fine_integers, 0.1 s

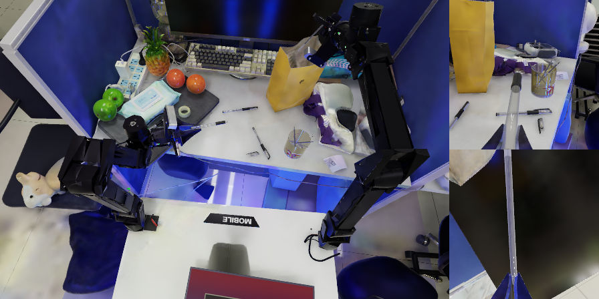R 536 -225 397, 92 19 -34, 0 87 49, 2. L 275 136 178, 33 -94 0, -94 -33 2, 8. Camera -176 14 894, 47 3 -88, 9 -100 1
53555,-22498,39707,3336,19179,5043,213,27537,13567,17781,14540,-10163,14411,820

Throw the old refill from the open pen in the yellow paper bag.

53677,-22502,39891,3180,19131,4984,0,27535,13564,17800,14539,-10164,14413,0
